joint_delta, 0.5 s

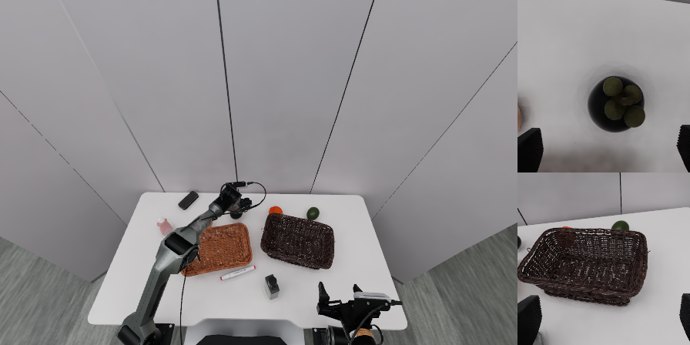R joints -7 -2 -28 7 59 -1, 116 -289 282, 89 3 -46, -2 -100 -9, 100. L joints -31 138 -121 14 63 -46, 494 69 111, 34 6 -94, 16 -99 -1, 100. Camera -64 -50 1000, 66 0 -75, 1 -100 1

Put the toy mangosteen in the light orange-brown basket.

L496513482507498493500
